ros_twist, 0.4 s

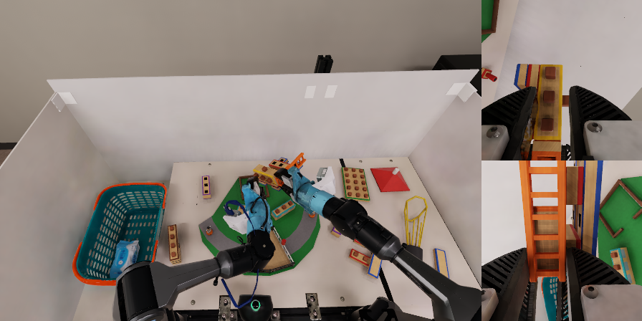R 345 -50 280, 75 49 -45, -26 -40 -88, 31. L 340 21 258, 96 -5 -27, 26 42 87, 28. Camera -80 70 905, 63 0 -78, -2 -100 -1

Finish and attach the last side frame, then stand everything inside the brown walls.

right_twist: {linear: {x: 0.000, y: 0.000, z: 0.000}, angular: {x: 0.00, y: 0.00, z: 0.00}}
right_gripper: {position: 0.000}
left_twist: {linear: {x: -0.001, y: -0.003, z: 0.000}, angular: {x: 0.00, y: 0.01, z: -0.01}}
left_gripper: {position: 0.028}
